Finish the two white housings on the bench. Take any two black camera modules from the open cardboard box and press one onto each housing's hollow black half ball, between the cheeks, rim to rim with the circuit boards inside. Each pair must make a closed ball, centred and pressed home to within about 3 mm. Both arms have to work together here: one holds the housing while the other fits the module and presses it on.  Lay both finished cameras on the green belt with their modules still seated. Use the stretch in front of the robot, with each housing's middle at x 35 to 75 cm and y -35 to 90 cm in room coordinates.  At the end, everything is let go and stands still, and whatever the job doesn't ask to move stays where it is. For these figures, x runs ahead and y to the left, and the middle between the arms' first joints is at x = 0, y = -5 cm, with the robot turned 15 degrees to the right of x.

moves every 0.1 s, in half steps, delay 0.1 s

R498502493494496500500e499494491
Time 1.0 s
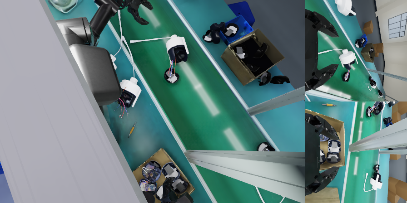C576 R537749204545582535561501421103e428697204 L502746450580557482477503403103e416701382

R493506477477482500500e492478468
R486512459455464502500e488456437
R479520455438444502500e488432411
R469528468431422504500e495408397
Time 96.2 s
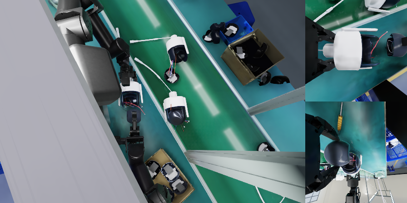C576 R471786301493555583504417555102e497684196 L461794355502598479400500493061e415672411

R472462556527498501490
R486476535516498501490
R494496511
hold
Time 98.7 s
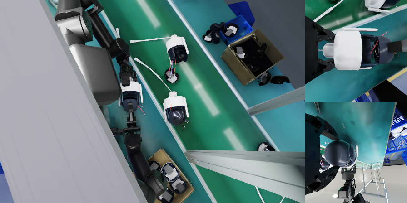C576 R465783319490539592503408539101e495693207 L461794355502598479400500493061e415672411

R500508506
R499508508
R497506508
R497506508
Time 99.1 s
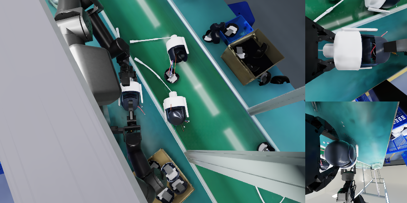C576 R465784321490539592503408539101e494694209 L461794355502598479400500493061e415672411

R497506508
R499506508
R499504510
R499500508
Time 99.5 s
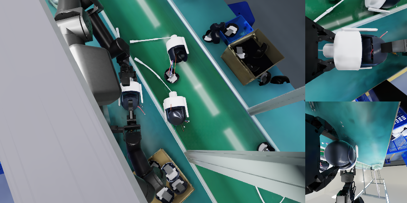C576 R465785322490539591503408540101e494695210 L461794355502598479400500493061e415672411

R497500508
R499502510
R499502510
R499500508
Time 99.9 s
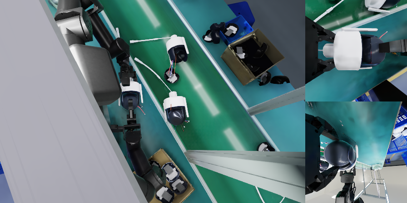C576 R465786323490540591503408540101e494695211 L461794356502598479400500493061e415672411

R499502510
R499502510
R499502510
R499504510 L500498494
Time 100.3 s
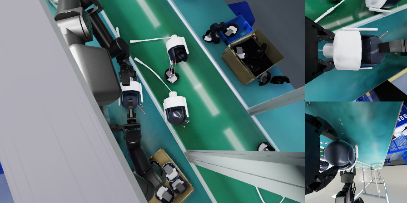C576 R465786324490539592503408539101e494696212 L461794356502598480400500493061e415671411

R500500500 L500498494
R500500500 L499498489
L499498489
L499498491
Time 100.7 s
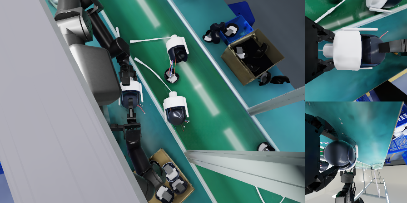C576 R465786325490539592503408539102e494696212 L462794357502598480400500492061e415671411

L501498492
R500500500500500500514 L501498492
L501498492
R502480469 L501500492
R507460437 L500500494
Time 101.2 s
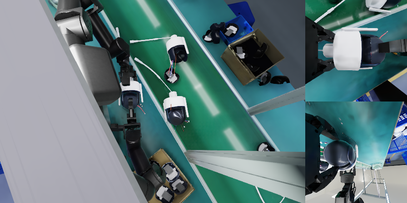C576 R465785324490539592503408539103e494695211 L462794356502598479400500493061e415672411

R511446424
R513442424 L498500506
R516438429 L498500506
R515436431
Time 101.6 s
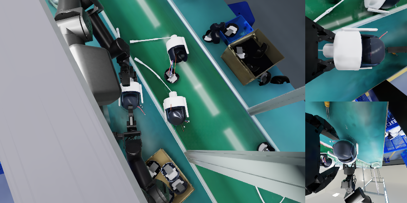C576 R466774310490538592503408539104e496686198 L462793355502598479400501493061e415672411

R512462460
R505490485
hold
hold
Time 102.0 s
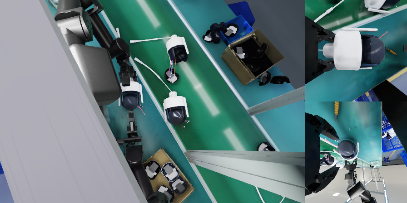C576 R468767304490539592503408539104e496679190 L462793355502598479400501493061e415672411

hold
L506462519
L512424538
L526430561
L533454570
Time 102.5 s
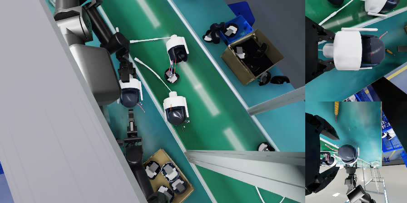C576 R468767303490539592503408539104e496679190 L462785359501598478400499493061e414664414

L522478552
L524490559
L525494563500498500490
L523494556
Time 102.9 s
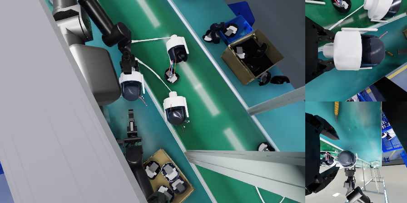C576 R468767303490539592503408539104e496679190 L465781369501597477400499493061e415657417

L525498557
L524500559500498500490
L524500555
L526498560
